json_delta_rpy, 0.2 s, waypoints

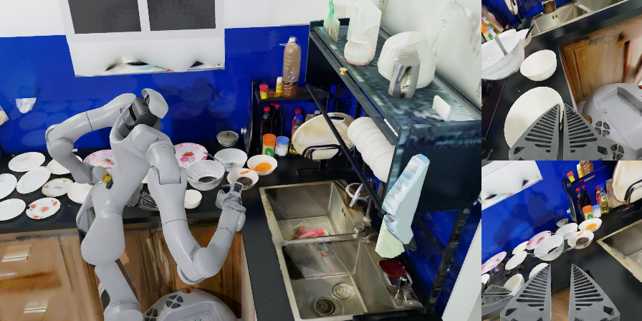R 301 80 228, 22 88 -43, 84 -40 -38, 35. L 34 332 39, 72 -12 -69, -40 -88 -27, 5. Camera -217 -1385 1468, 31 77 -56, 93 -37 0

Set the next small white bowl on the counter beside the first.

{"right": {"position": {"x": -0.1, "y": 0.0, "z": -0.1}, "rotation": {"roll": -0.1, "pitch": 0.0, "yaw": 0.0}, "grip": 0.30}, "left": {"position": {"x": 1.1, "y": -3.0, "z": -1.0}, "rotation": {"roll": -0.2, "pitch": -0.1, "yaw": -0.3}, "grip": 0.00}}
